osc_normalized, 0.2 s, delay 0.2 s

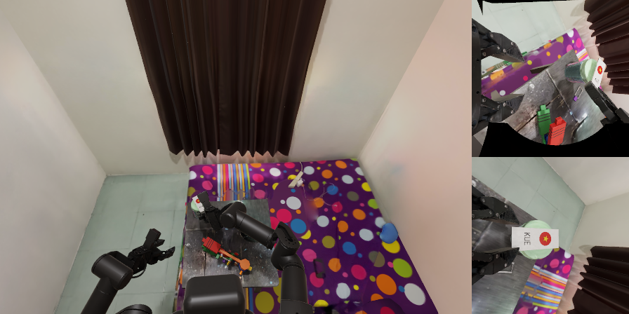R 587 97 141, 54 35 -77, 52 -85 -2, 43. L 390 256 156, 55 -33 -76, -51 -86 0, 62. Camera -40 -46 1335, 65 -2 -76, 0 -100 2

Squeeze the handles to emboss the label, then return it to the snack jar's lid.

[0.003, -0.003, -0.041, 0.000, 0.000, 0.000, 1.00, 0.000, -0.006, 0.004, -0.005, -0.001, -0.001, -0.15]
